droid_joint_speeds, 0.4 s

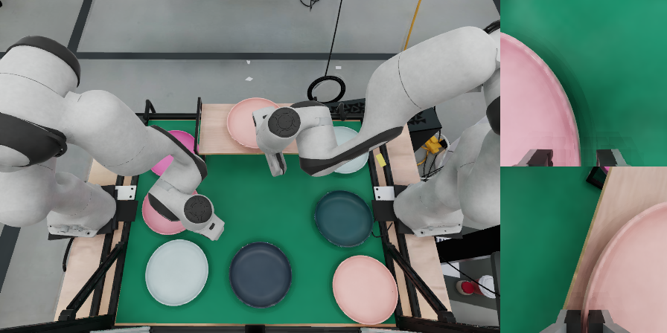R joints -10 11 0 -135 -32 153 38, 161 -33 185, 28 10 -95, 90 31 30, 5. L joints 3 20 -13 -153 30 156 -46, -37 207 35, 14 22 -96, -50 -82 -26, 30. Camera -269 16 1007, 40 0 -92, 0 -100 0

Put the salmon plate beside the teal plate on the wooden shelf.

[0.00, 0.00, 0.00, 0.00, 0.00, 0.00, 0.00, 1.00, 0.01, 0.00, 0.00, 0.00, 0.00, 0.00, 0.00, 0.61]
